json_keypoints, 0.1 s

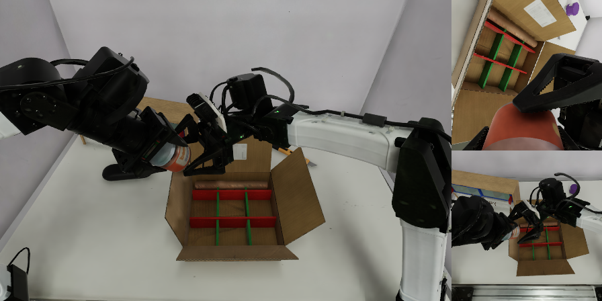R 200 72 316, -55 83 -11, -83 -55 0, 87. L 202 86 317, 39 -52 -76, 40 -65 65, 59. Camera -183 -18 678, 74 0 -67, 2 -100 2
{"right": {"points": [266.4, -27.3, 328.8, 245.0, 101.7, 316.0, 155.7, 42.3, 315.6]}, "left": {"points": [154.8, 148.2, 408.2, 217.3, 60.1, 342.7, 185.9, 111.5, 291.4]}}

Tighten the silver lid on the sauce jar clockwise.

{"right": {"points": [269.1, -25.0, 327.6, 250.3, 104.6, 314.9, 159.3, 46.2, 313.9]}, "left": {"points": [154.8, 148.3, 408.2, 209.5, 73.5, 329.6, 194.2, 98.5, 304.6]}}
